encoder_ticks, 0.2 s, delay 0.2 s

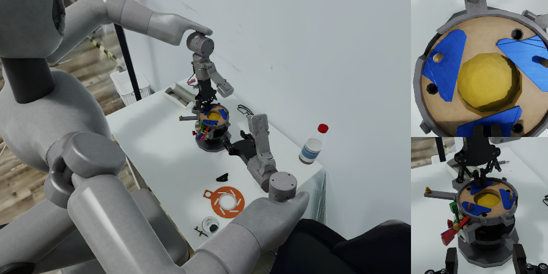R joints 45 87 -64 -96 70 -9 59, 400 -243 268, 31 90 -31, 95 -33 -1, 49. L joints -103 9 120 -66 -58 40 -53, 487 0 163, 0 -18 -98, -100 -2 0, 7. Camera 21 -565 878, 39 49 -78, 78 -63 0
2565,3034,1321,955,2849,1948,2714,49,882,2154,3411,1300,1391,2504,1444,7

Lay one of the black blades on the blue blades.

2565,3034,1321,955,2849,1948,2714,47,880,2158,3411,1296,1391,2505,1445,20
